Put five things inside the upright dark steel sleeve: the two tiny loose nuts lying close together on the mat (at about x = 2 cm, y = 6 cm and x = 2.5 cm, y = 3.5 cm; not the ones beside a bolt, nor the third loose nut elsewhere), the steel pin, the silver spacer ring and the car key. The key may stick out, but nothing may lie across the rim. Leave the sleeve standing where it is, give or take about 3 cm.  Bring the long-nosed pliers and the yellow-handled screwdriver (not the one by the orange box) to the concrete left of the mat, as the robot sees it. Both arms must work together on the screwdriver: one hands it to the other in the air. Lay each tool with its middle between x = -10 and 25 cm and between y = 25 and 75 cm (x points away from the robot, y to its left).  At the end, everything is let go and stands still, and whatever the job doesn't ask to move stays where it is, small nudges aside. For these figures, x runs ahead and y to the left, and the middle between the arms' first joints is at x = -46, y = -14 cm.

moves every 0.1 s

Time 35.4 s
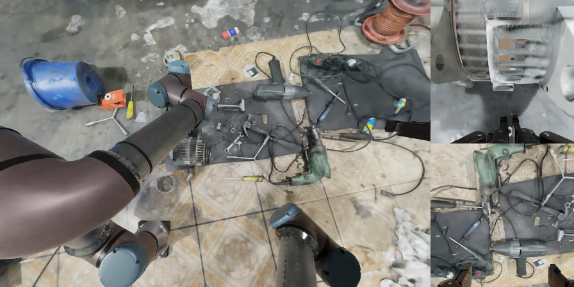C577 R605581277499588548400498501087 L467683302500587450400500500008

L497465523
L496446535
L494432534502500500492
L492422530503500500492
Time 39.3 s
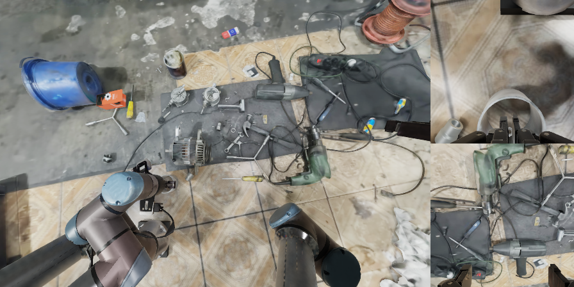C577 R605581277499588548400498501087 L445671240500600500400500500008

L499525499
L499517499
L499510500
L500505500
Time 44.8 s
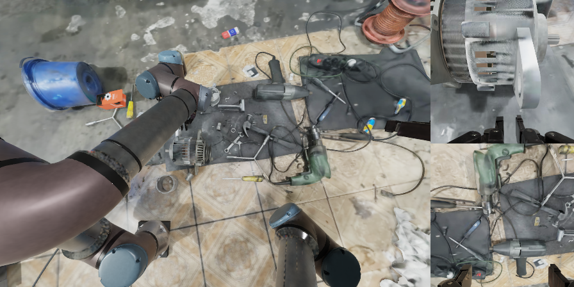C577 R605581277499588548400498501087 L461675306500586450400500500019

L503452527502499500511
L515443523505499500506
L526438518507499500500
L544441501511499500500
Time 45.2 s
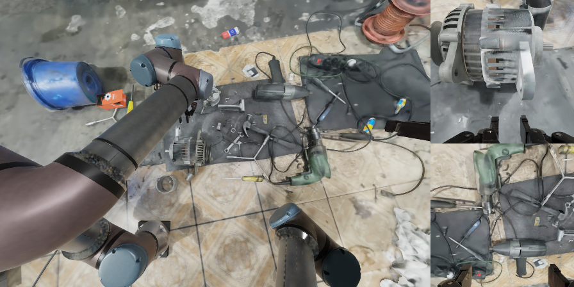C577 R605581277499588548400498501087 L463665311500587451400500499028

L559447487513498500500
L572456473516498500500
L581465462518497500500
L586476456519497501500
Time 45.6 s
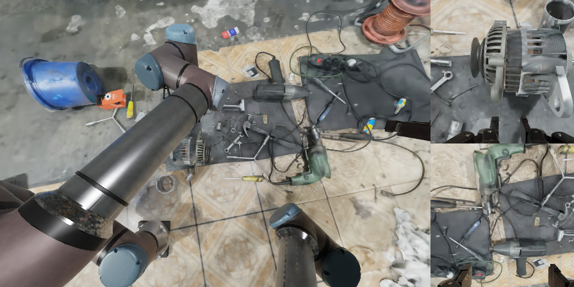C577 R605581277499588548400498501087 L480652306500593463400499497028

L588484453519497501500
L589496452519497501500
L590506451519497500500
L590516451520497500500
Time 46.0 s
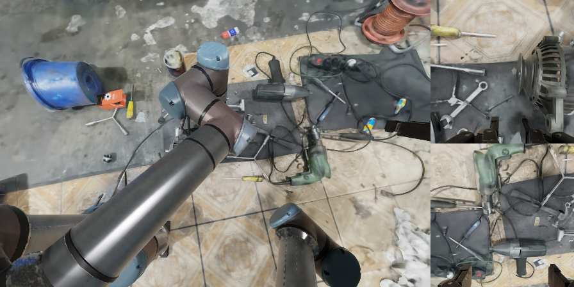C577 R605581277499588548400498501087 L502651295500598479400499495028

L590524451520497500500
L581529455518498500500
L573533460516498500500
L555537469512499500500
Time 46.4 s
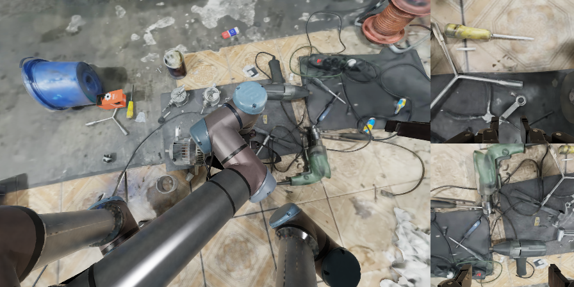C577 R605581277499588548400498501087 L520656285500600492400500493028

L540540477509499500500
L524538486506499500500
L514533492503499500500
L507523496
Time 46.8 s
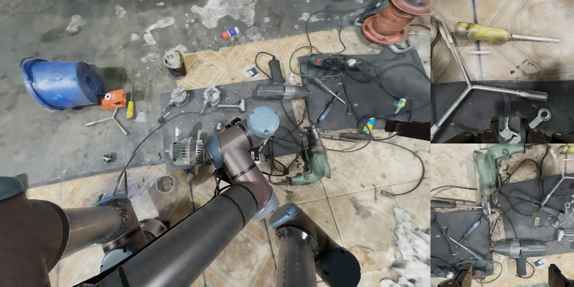C577 R605581277499588548400498501087 L529666279500600499400500492028

L503514498
L501508499
L500504500
hold
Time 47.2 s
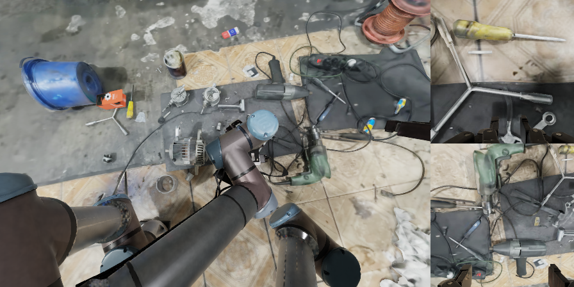C577 R605581277499588548400498501087 L530669279500600500400500492028

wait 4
L499508500
L499516500
L498529500
L498538500
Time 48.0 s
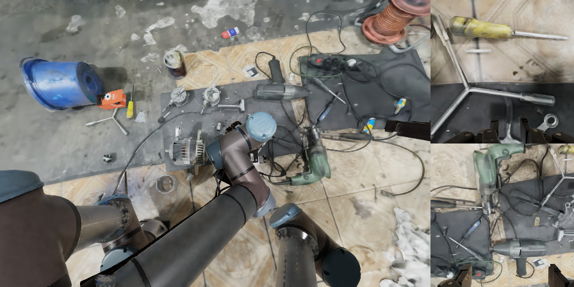C577 R605581277499588548400498501087 L530671279500600500400500492028

L498538500
L498535501
L498528501
L499522501
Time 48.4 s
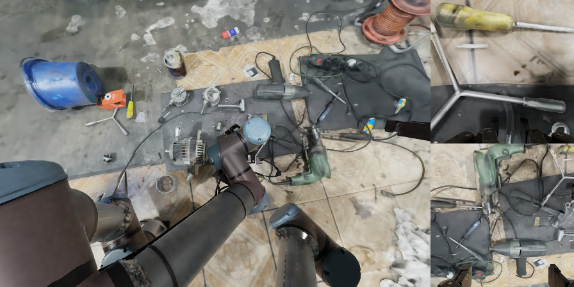C577 R605581277499588548400498501087 L529681279500600500400500492028

L499514500
L500508500
L500504500
L500502500
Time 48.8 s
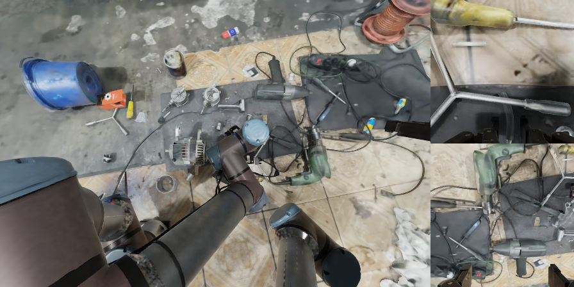C577 R605581277499588548400498501087 L529684279500600500400500492028

hold
hold
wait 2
R500500500500500500460 L500500500500499500472
R500500500500500500460 L500500500500499500472
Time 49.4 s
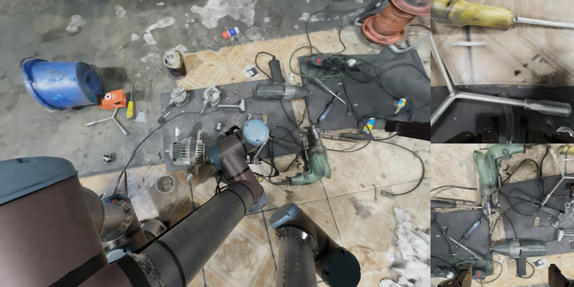C577 R605581277499588548400498501087 L529684279500600500400500492028

R500500500500500500460 L500500500500499500472
hold
R500500500500500500460 L500500500500500500479
R500500500500500500474 L500500500500500500486
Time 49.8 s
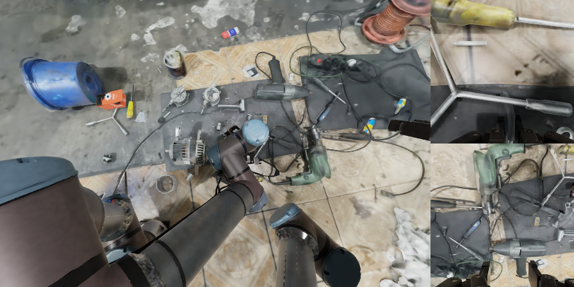C577 R605581277499588548400498501047 L529684279500600500400500491014

R500500500500500500485 L504499505503504501486
R500500500500500500485 L507497510506507501486
R500500500500500500495 L509495515507512501490
L510492518508516501490
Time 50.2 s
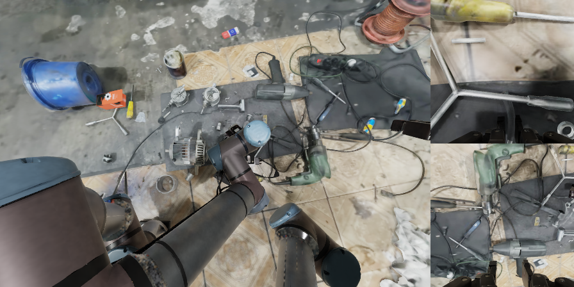C577 R605581277499588548400498501032 L530684280499600502400500494014

L507484516506516500490
L503478513503516500490
R494506502499498499500 L501456509502512500490
R487512504497495498500 L500435506501508500490
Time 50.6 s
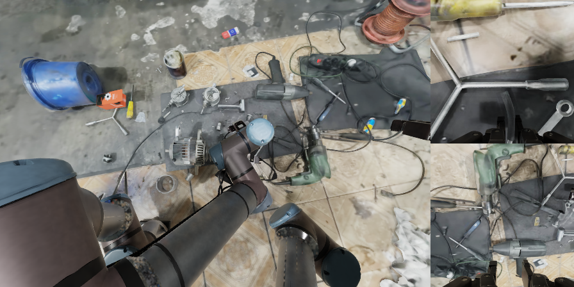C577 R605581277499588548400498501032 L531679284500600507400499508014

R471529510494489496500 L497418504500504500490
R456544515491483494500 L495406502
R442558520488478492500 L482410501
R433567523486475490500 L470417500
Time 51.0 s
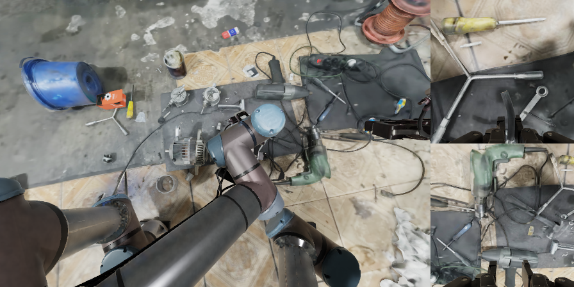C577 R596591280497591542401502489032 L529659285499600506401499511014

R427572525485473489500 L449435500
R424575525485472489500 L432450500500499499490
R422576526484471489500 L416466500
R421577525484471489500 L403479500499498499490
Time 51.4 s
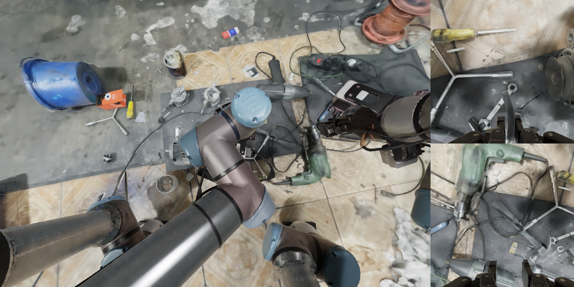C577 R580606286497595531405507468032 L517646285500600506401499510014

R421577525484471488500 L396487500
R421577525484471488500 L391492499
R421576526485471488500 L389494499499498500490
R422576526485471489500 L389496499
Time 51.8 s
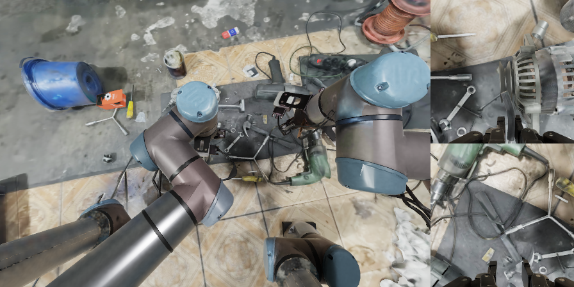C577 R559627293501599515419509443032 L489643286500600506400500508014

R422576526484471489500 L389498498499498500490
R422576526484471489500 L389499498
R422576526484470489500 L389502498498498500490
R422577526484470489500 L389504498
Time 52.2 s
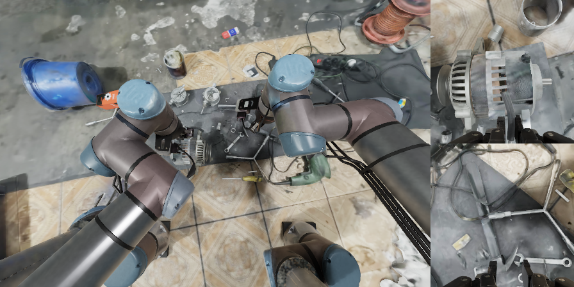C577 R541645300507600503436507424032 L462643286500600505400499507014

R428574524485472489500 L389507499
R434572521486475490500 L389509499499498500490
R450567516490480492500 L390511499
R465562511492485494500 L390513499499498499490
